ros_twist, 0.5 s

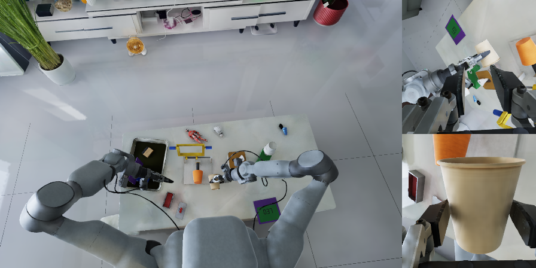R 355 -64 134, -3 53 -84, 3 -84 -54, 61. L 332 174 358, -15 -76 -63, 42 52 -74, 27. Camera 69 29 1474, 42 -2 -91, -7 -100 -1

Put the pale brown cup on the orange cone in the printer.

right_twist: {linear: {x: -0.075, y: 0.109, z: -0.053}, angular: {x: 0.26, y: 0.14, z: -0.12}}
right_gripper: {position: 0.054}
left_twist: {linear: {x: 0.000, y: 0.000, z: 0.000}, angular: {x: 0.00, y: 0.00, z: 0.00}}
left_gripper: {position: 0.027}
